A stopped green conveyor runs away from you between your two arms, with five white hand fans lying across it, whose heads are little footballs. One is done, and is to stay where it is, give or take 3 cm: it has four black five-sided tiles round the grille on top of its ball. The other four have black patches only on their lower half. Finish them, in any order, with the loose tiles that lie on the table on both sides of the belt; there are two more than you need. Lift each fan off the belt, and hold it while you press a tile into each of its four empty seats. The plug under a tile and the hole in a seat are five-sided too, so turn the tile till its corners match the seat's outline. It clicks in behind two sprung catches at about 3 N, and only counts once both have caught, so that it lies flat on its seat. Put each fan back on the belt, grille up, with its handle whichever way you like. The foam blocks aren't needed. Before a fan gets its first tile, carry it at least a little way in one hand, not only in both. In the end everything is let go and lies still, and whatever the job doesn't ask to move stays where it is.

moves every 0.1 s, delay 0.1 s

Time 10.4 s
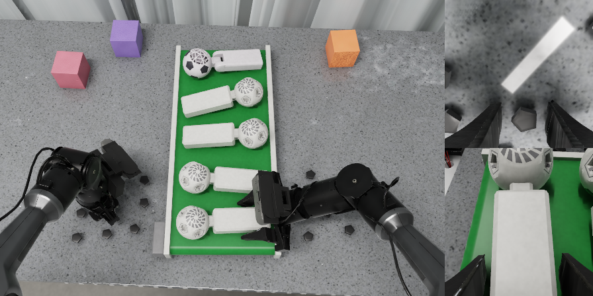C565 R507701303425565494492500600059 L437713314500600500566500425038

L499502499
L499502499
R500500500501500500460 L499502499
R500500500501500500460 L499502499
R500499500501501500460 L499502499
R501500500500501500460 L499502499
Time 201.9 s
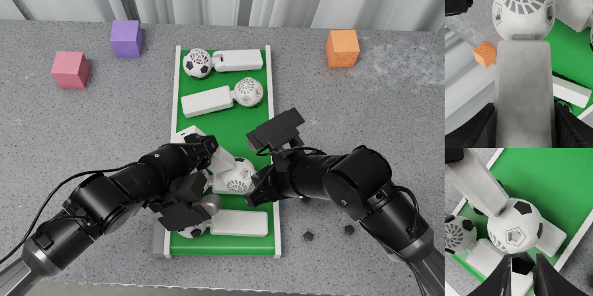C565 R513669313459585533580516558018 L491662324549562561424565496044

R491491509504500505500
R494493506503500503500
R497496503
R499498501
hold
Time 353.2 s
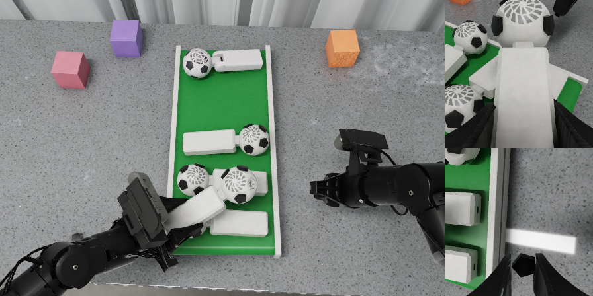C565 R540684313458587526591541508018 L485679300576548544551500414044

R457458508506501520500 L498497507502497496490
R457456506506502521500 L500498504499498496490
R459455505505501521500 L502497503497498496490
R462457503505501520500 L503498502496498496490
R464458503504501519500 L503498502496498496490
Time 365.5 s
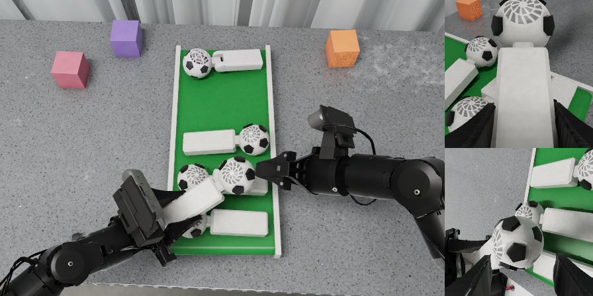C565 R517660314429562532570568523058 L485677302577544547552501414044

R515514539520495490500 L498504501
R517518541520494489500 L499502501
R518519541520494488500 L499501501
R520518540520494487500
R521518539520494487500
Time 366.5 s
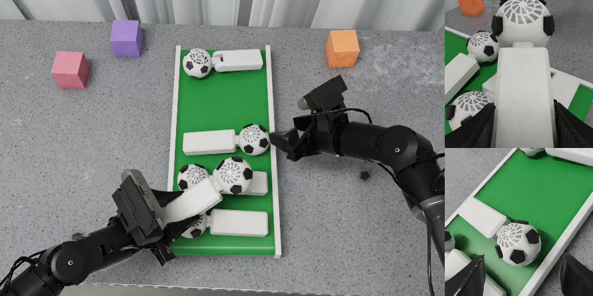C565 R527678342441565547573520565060 L485677303576545547552499415044

R525513525514496487500 L520485529503507504490
R520506517510498491500 L517487524503507503490
R516501511508499494500 L516488526503507503490
R514499507506500496500 L517488530503508502490
R513498506506500496500 L518486534503509502490
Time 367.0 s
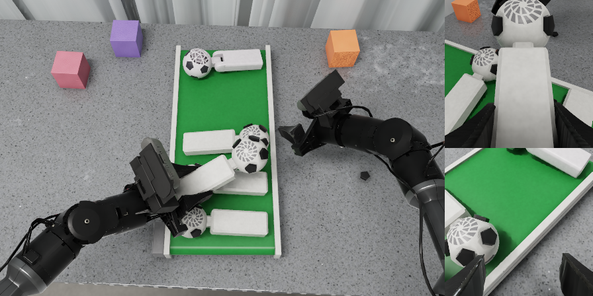C565 R531684348445566551570504571060 L491674315577549541545504411044

R512497505504501497500 L516487537503510502490
R511495503503501499500 L515488537503511501490
R510494502503502500500 L513488536504511501490
R510493501503502500500 L510490536504511500490
R509493501502502500500 L508490535504511499490
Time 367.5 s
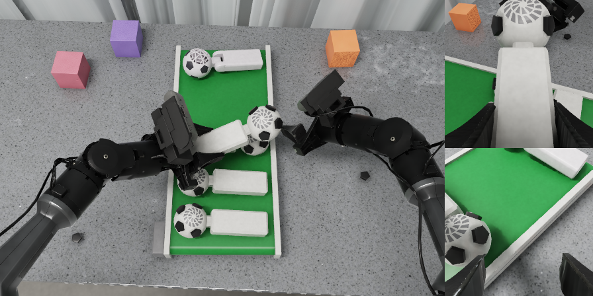C565 R532685349446566552570501572060 L496674334579552533534508406044

R509493500 L506490534505511498490
R507493500 L503490533505511497490
R504493499 L501490533505512496490
R502494499 L500489531506512496490
R501496499 L497490529506512495490
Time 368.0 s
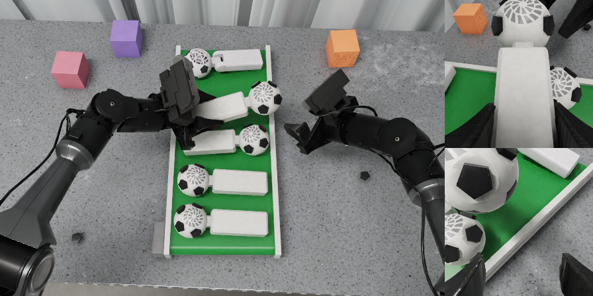C565 R534684350447566553571500570060 L495679353581553526523512403044

L494490527506513494490
L494486520506511494490
L496489512504510494490
L498491507502509494490
L501491499500508494490
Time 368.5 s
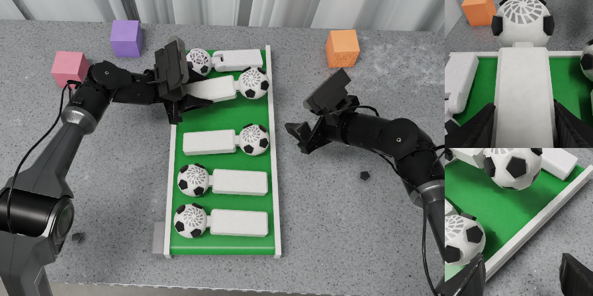C565 R534683350447565554571500570060 L490688367582553520513515402044

L504489492499506494490
L506480488500505494490
L507472486502505493490
L508469486502504493490
L508468486502504493490
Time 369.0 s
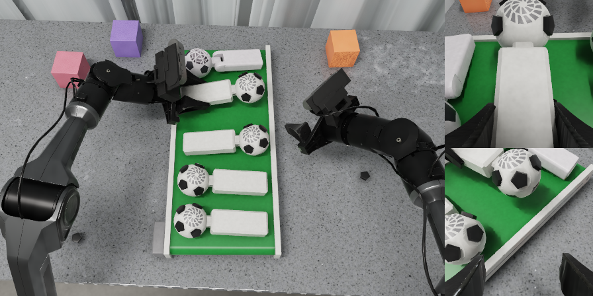C565 R534684350447566553571500571060 L489693368582554516512512401044

L507468486502504493490
L507468486502504493490
L506471488502503494490
L504478492502502496490
L502495496500501498490
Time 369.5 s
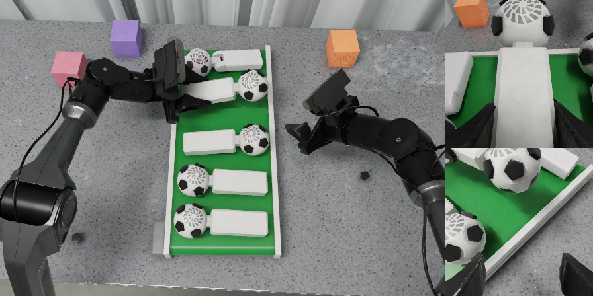C565 R534684350447566553571500571060 L491686365586549515510513401044

L501510499497501500490
L501520500495500501490
L500527500493500501490
L500531501492500502490
L500530501493500502490
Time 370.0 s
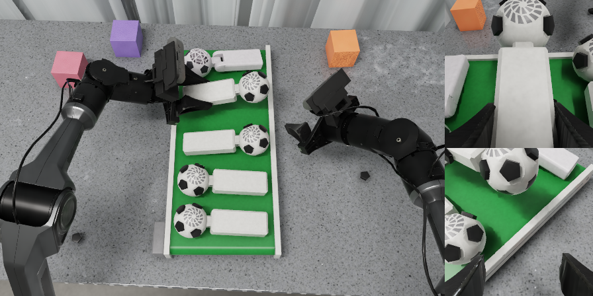C565 R534684350447566553571500571060 L491690365586550513509509401044

L500525500494500501490
L500521499495500501490
L500519500495500501490
L500518500496500501490
L500516500496500501490
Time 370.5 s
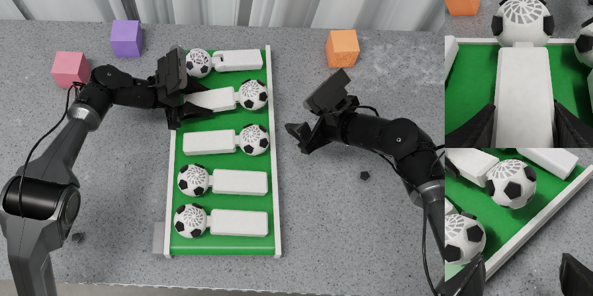C565 R534684350447566553571500571060 L491696364585551510509504401044

L500516500496500501490
L500516500496500501490
L500514500497500501490
L500511500
L500509499
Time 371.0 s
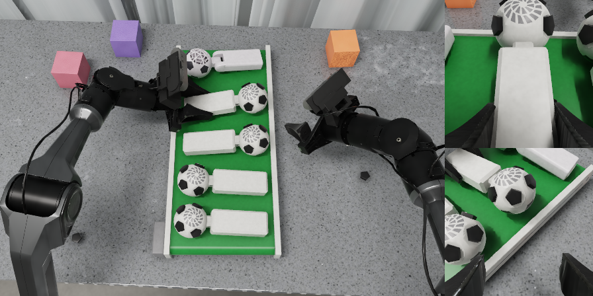C565 R534684350447566553571500571060 L491698364585552509509502400044

L500508499
L500509500
L500508500
L500507500
L500505500
L500503500
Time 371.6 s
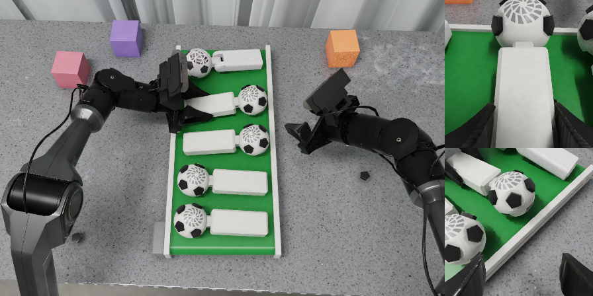C565 R534684350447566553571500571060 L491700364585552508509501400044

hold
hold
L501501500500500500515
L500500500500500500515
L500501500500500500514
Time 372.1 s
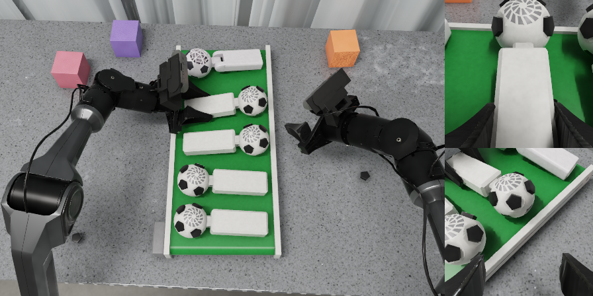C565 R534683350447566553571500571060 L491700364585552508509501400056

hold
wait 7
L498495500501499500500
L496490500
L494482500503499500500
L492474500505498499500
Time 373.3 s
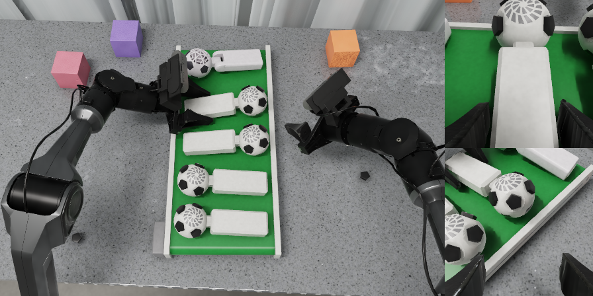C565 R534683350447566553571500571060 L491699364585552509510501400058

L485465499506496499500
L480461498507495500500
L480467494504492502500
L481476490500490504500
L482487484496486506500
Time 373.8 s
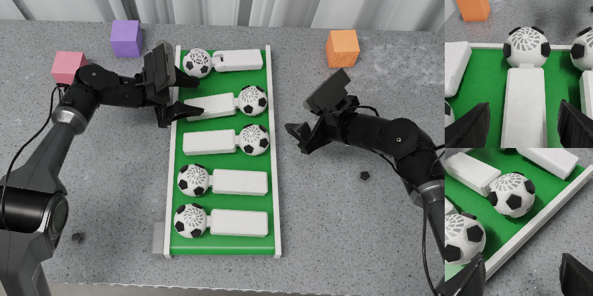C565 R534683350447566553571500571060 L485686362584551518516507402058

L481494480493484507500
L479498476493481508500
L477499474493479508500
L475501471494478508500
L474502471495478507500
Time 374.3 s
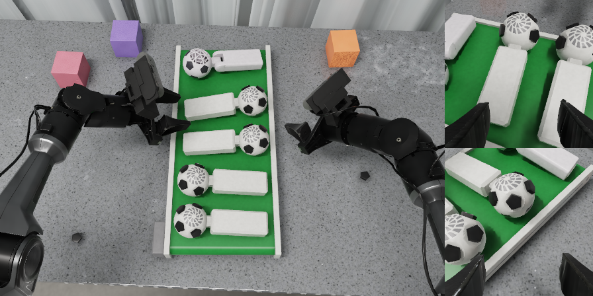C565 R534683350447566553571500571060 L477683350573561531539500408058

L472505472496478506500
L474507477498480506500
L477508483499483505500
L479508489500486505500
L482508494501488504500
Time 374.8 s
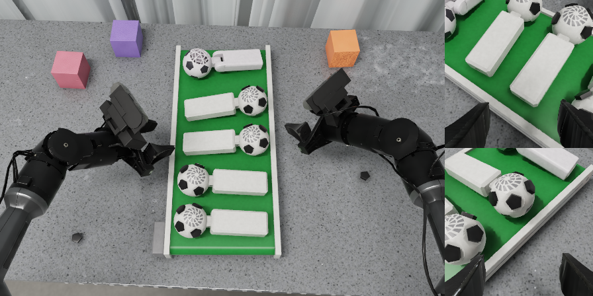C565 R534683350447566553571500571060 L469683336562565543560497420058

L484508497501490504500
L486508500501491504500
L487508503502492505500
L489508506502494505500
L489508507502494505500
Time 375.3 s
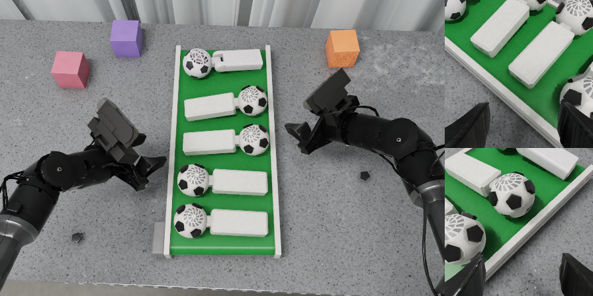C565 R534683350447566553571500571060 L466683331558566548566496425058

L489508506502494505500
L489508505502494505500
L489508506502494505500
L491508509503496505500
L492507512503497505500
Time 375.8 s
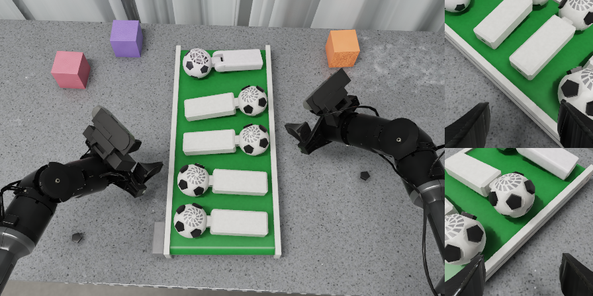C565 R534683350447566553571500571060 L464683329556566550569496428058

L493507513503497505500
L494506513503497505500
L494506513503497504500
L493506513502497504500
L494506511502498504500
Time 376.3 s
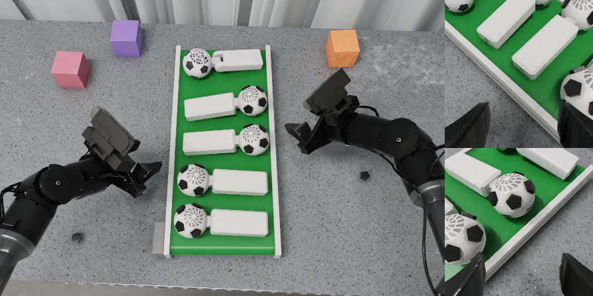C565 R534683350447566553571500571060 L463684330554566552571498429058

L496506508501499503500
L498503505
L499501503
hold
hold
